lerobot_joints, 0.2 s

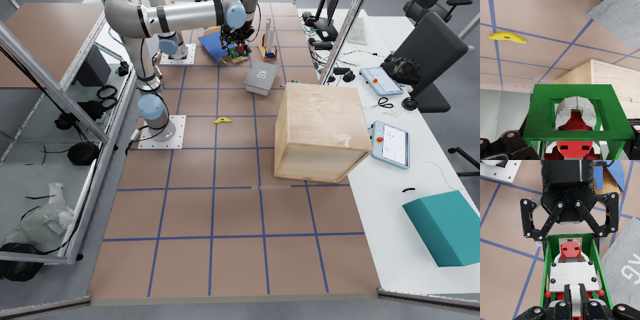R joints 103 -84 84 -86 -70 -95, 457 -38 347, -15 33 -93, 94 33 -3, 11. L joints -91 -90 -135 -12 36 -130, 440 9 254, 30 -82 -49, 94 35 -2, 80. Camera 421 -1124 993, 3 49 -87, 100 -3 2
{"right_j1.pos": 103.5, "right_j2.pos": -84.2, "right_j3.pos": 83.6, "right_j4.pos": -85.8, "right_j5.pos": -70.3, "right_j6.pos": -95.3, "right_grip.pos": 13, "left_j1.pos": -91.2, "left_j2.pos": -90.5, "left_j3.pos": -134.6, "left_j4.pos": -11.8, "left_j5.pos": 35.9, "left_j6.pos": -130.4, "left_grip.pos": 90}

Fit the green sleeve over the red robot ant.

{"right_j1.pos": 103.6, "right_j2.pos": -84.4, "right_j3.pos": 84.5, "right_j4.pos": -86.9, "right_j5.pos": -69.9, "right_j6.pos": -94.8, "right_grip.pos": 0, "left_j1.pos": -91.2, "left_j2.pos": -90.5, "left_j3.pos": -134.6, "left_j4.pos": -11.8, "left_j5.pos": 35.9, "left_j6.pos": -130.4, "left_grip.pos": 44}
